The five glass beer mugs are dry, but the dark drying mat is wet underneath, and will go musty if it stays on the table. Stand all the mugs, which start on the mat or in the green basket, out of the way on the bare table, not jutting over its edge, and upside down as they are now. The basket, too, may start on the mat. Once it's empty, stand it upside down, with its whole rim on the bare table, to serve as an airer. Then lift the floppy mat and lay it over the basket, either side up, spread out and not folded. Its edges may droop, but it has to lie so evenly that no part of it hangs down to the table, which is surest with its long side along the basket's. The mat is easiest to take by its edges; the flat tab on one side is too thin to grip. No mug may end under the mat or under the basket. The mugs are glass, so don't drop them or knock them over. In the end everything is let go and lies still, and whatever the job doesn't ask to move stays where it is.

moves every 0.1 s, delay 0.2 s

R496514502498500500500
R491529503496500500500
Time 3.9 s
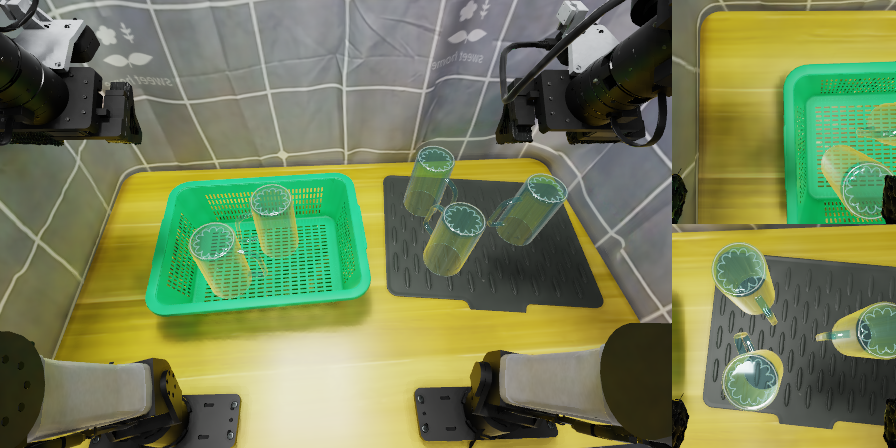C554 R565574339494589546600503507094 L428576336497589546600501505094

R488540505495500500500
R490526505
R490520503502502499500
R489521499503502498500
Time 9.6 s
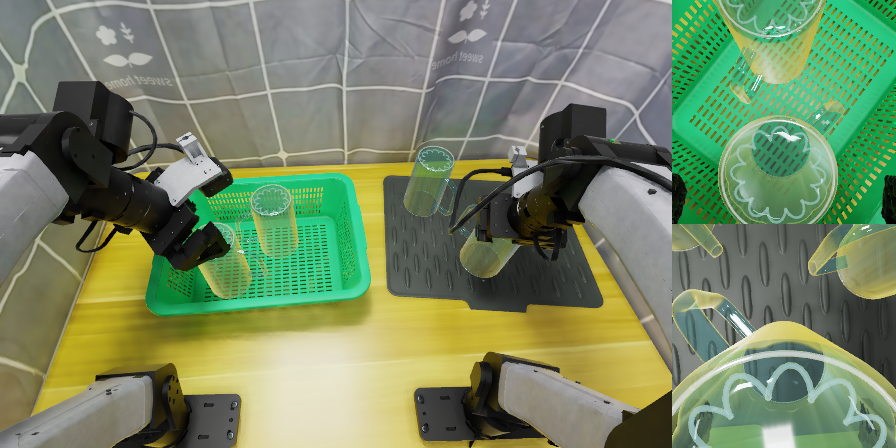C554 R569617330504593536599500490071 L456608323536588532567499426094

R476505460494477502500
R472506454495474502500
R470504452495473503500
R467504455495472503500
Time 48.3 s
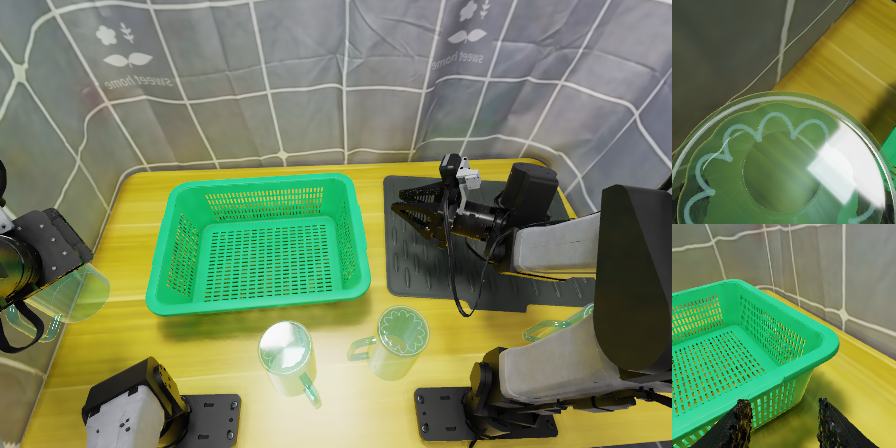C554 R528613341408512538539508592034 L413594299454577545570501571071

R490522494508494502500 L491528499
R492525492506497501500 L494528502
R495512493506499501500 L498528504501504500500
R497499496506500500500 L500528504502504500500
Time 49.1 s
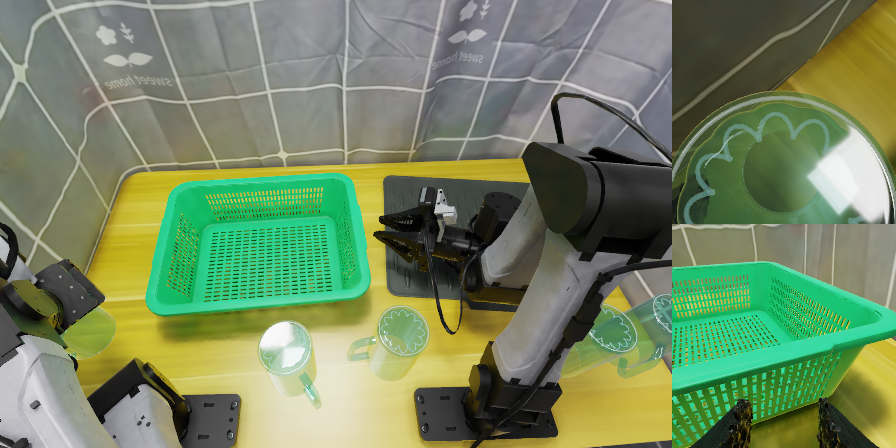C554 R522625337404507527527498596034 L409613293452579539564501577071

L500515504
L500512504
L500509504
L500509504
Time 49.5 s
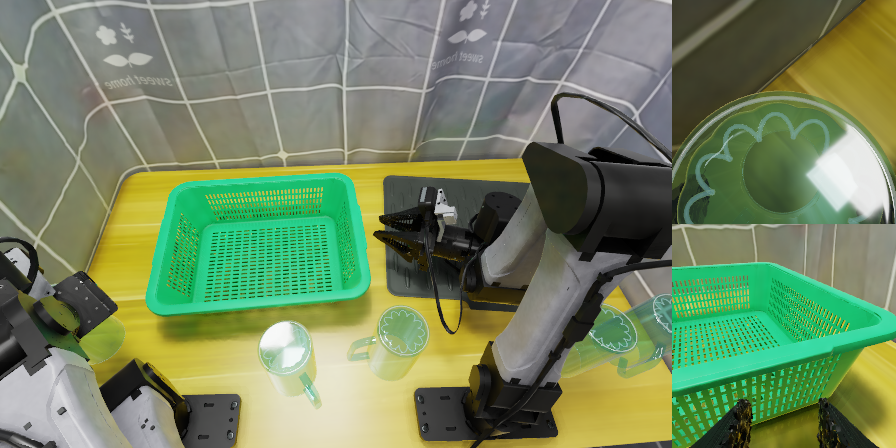C554 R522625337404507527527497596034 L409619293452578539565501576071

L500509504
L501511503
L501511503
L501508503
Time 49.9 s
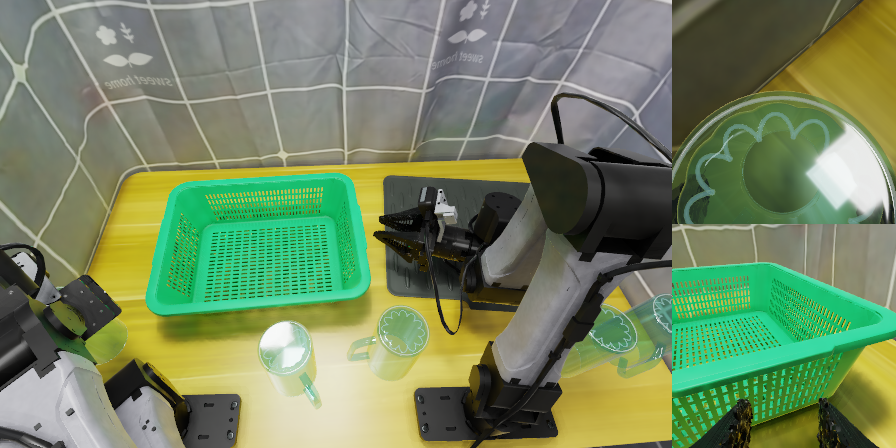C554 R522624336404507527527499596034 L409622294451578540565501576071

L501505503
L500502503
L501502503
L501503503
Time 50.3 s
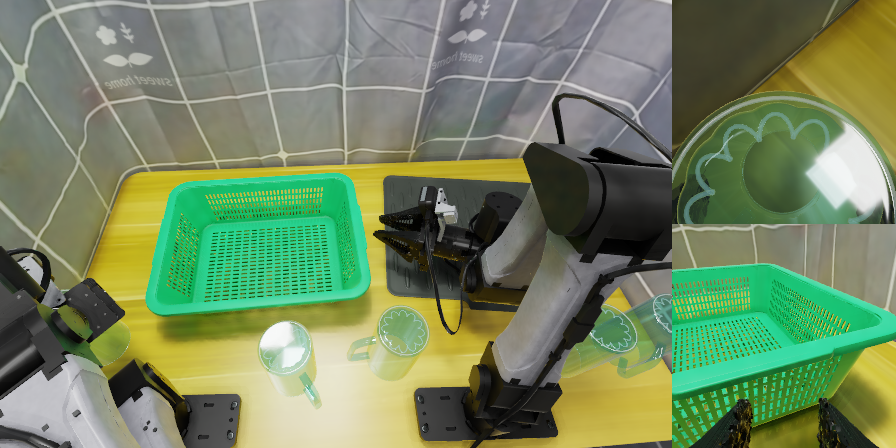C554 R522624336404507527527499596034 L409624294451578540565501576071

L501503502
L501503502
L501502501
L501502501
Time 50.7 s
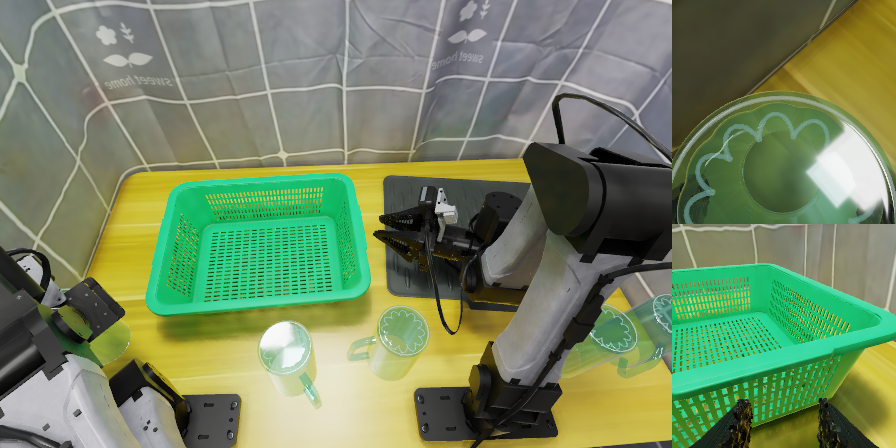C554 R522624336404507527527499596034 L409624294452578541565501576071

hold
hold
hold
hold
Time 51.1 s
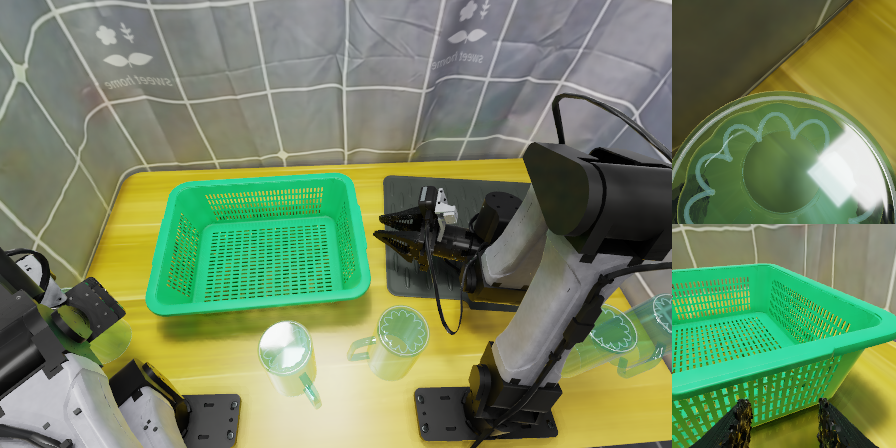C554 R522624336404507527527499596034 L409624294452578541566501575071

hold
hold
R501500501521499494500 L500500500500500500523
R501500501541498489500 L500500500500500500523
R501500501561497483500 L500500499500499500515
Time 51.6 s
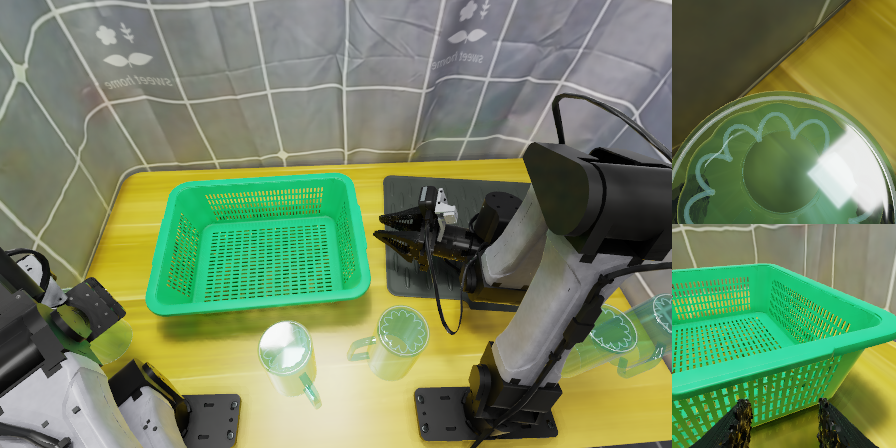C554 R522624336404507527527497596034 L409625294453578541566501575075

R501501501572496480500 L501501499
R501503500570496480500 L503486497
R501504500565497481500 L504471496
R501504500559497483500 L505458495
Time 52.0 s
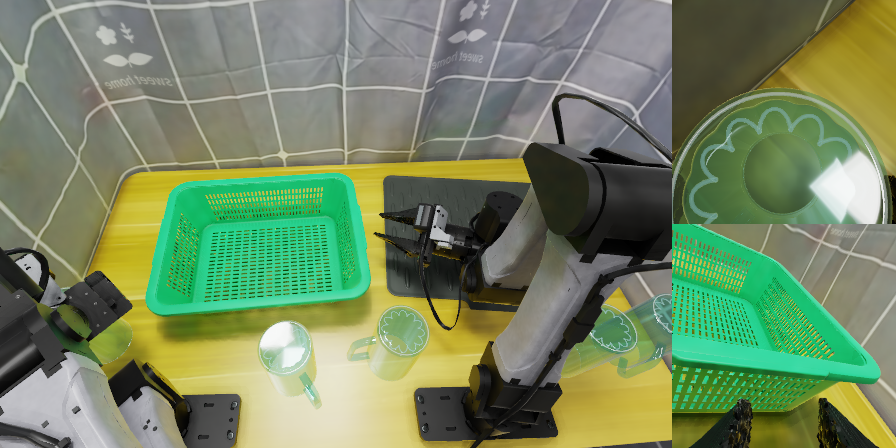C554 R522624336404508528520446582034 L408624295452577542566501575093

R501505500555497484500 L505453498499501499500
R501505501553497484500 L508458499498502498500
R501506501551497485500 L509461501497503497500
R493506499536495489500 L510462504498505498500
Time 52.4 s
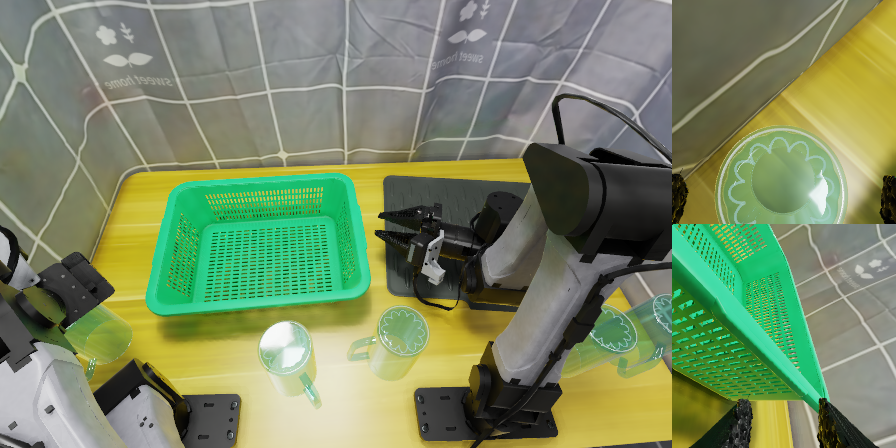C554 R522625336405508529503407538034 L407610296450575544566501575093

R486506497521493494500 L508461505498505499500
R480507496510491497500 L508462505499505499500
R480507499504491499500 L508462507499506499500
R481507503501492499500 L508462509499506499500
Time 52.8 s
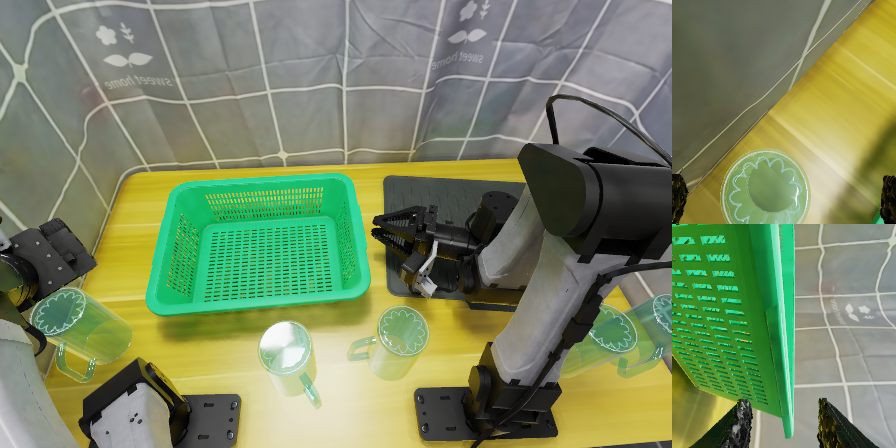C554 R520626335404509528492400504034 L409598299453574548571500570093

R481507504500492499500 L509462511499507500500
R487507504498495499466 L509462512499507500500
R494508504497498500466 L508463511499507500500
R499508505496500500487 L508464509500506500500
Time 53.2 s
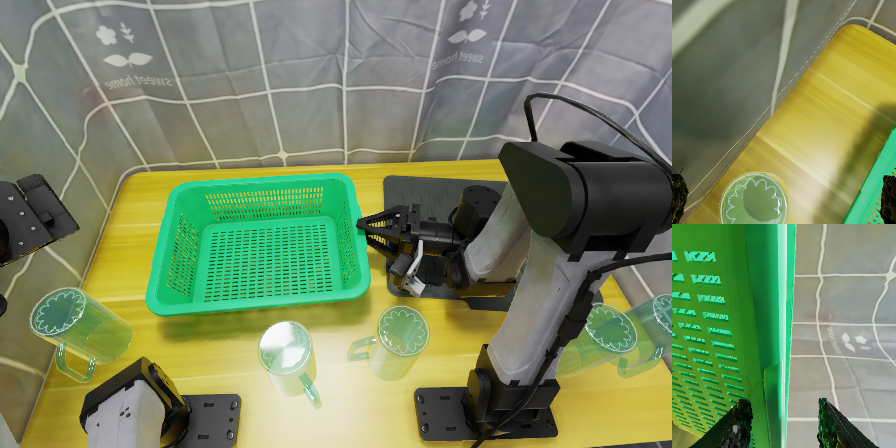C554 R512626334402509517491400497023 L410583306456572554578500562093

R500508505497500500494 L508465511500506500460
R500507505497500500494 L509466513499507500460
R500507505497500500494 L508470511499507500465
R500507504497500500494 L505484505498503499485
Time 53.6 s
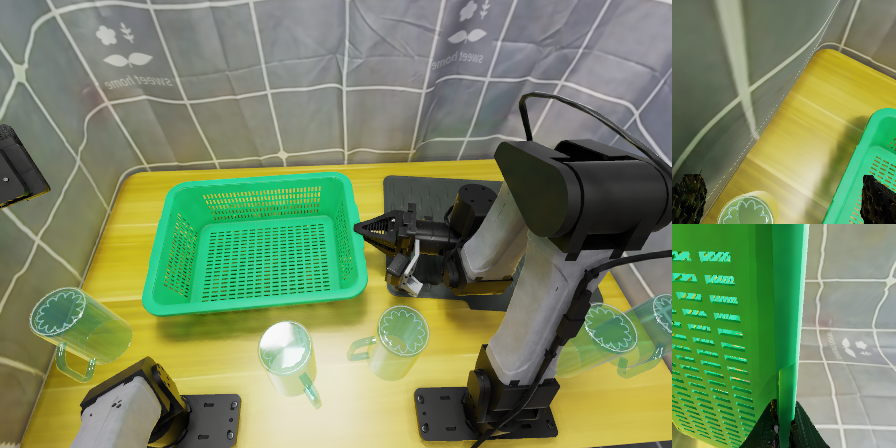C554 R512626334402508515491400497006 L411570312460569560583500556065

R501506503497501499494 L505496498497501499492
R500490500497501499494 L506501495497501499500
R499474498 L505499493
R498463497 L504499493
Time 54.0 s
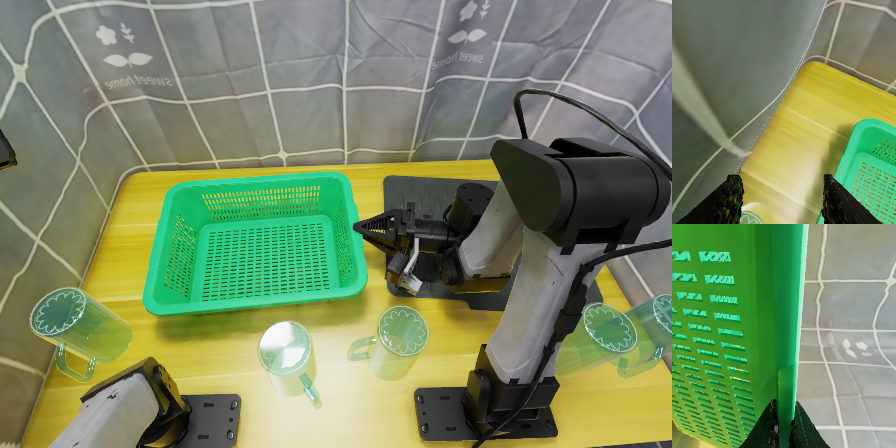C554 R511626335401508514491400497007 L411564316462569562585500552040

R498468497 L504499493
R497475496 L504498494
R495478494498498499494 L503498495
R494474493 L502499496
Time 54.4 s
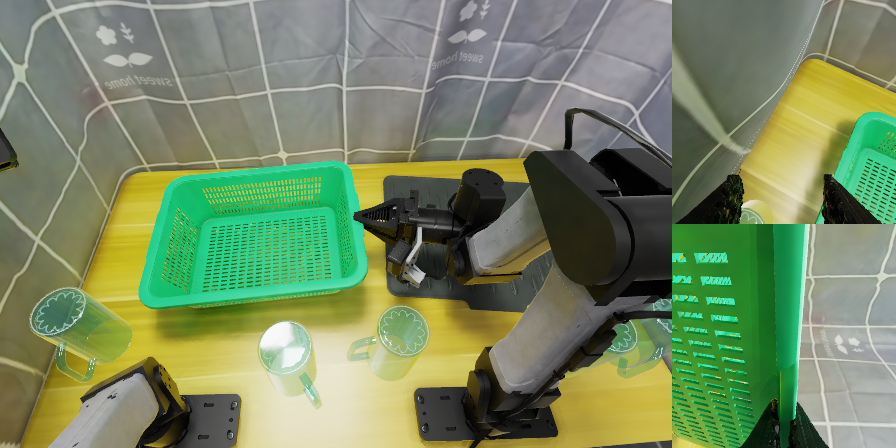C554 R511619334402510516490400500006 L412564316463569561586500552040

R494472493504497500494 L501501497
R495474495504498500494
R496476496504498500494
R496475496506498501494
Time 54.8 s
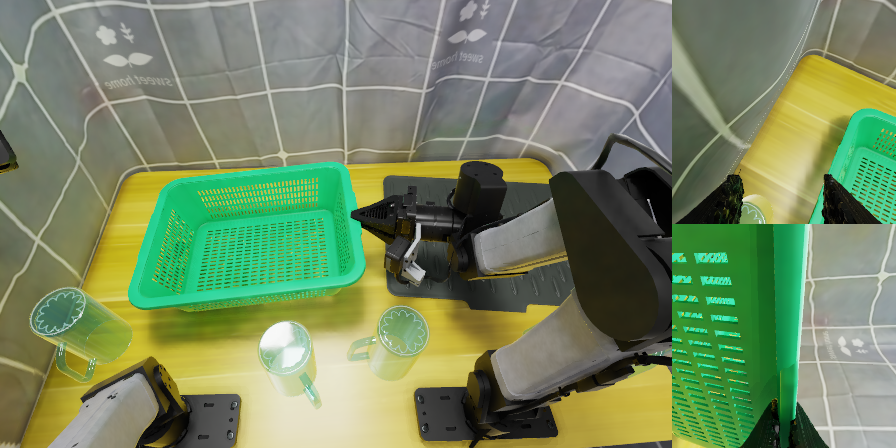C554 R510615332402512516489401505006 L413564315463570561586500551040

R497475497507497501494
R496475496507497501494
R496474496507497501494
R497475497508497502494
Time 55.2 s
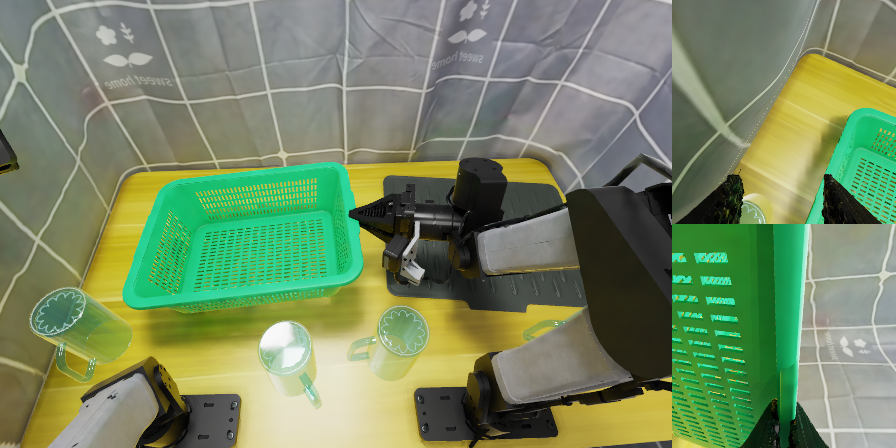C554 R509613332402514516487401507006 L413564315463570561586500551040

R498478497508497502494
R499480498508497502494
R499480498508497502494
R499479498509497502494
